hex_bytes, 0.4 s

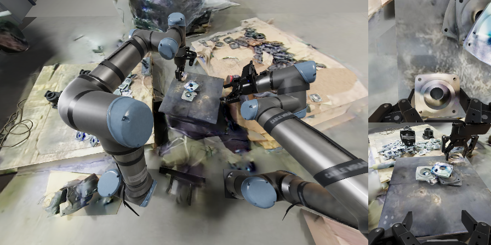R 196 479 372, -69 67 27, 36 0 93, 87. L -38 553 580, 1 100 0, -27 0 -96, 76. Camera 567, -3 93 38, 100 3 0

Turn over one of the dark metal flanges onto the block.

8008008008008008000007FF7FB832800800800647
